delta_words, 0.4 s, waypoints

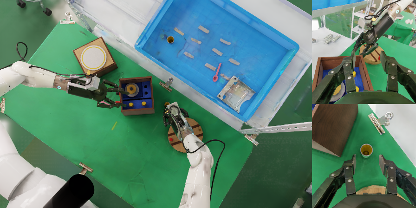R 68 1466 214, -23 79 56, 92 -1 39, 47. L -130 1280 230, 94 26 -21, -16 -18 -97, 50. Camera 1539, 0 99 16, 100 0 0

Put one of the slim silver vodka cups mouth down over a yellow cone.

R left 11 down 31 away 24 tipaway 0 open 1 L tipaway 0 close 1
